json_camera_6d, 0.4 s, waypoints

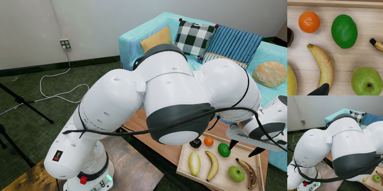R 455 269 725, -2 71 70, 94 25 -23, 79. Camera 889, 3 -70 -71
{"arm": {"position": [0.455, 0.269, 0.725], "rotation": [0.338, -0.656, 0.675, 0.941, 0.249, -0.229], "gripper": 0.079}}

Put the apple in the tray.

{"arm": {"position": [0.391, 0.245, 0.742], "rotation": [0.359, -0.658, 0.662, 0.933, 0.276, -0.231], "gripper": 0.079}}
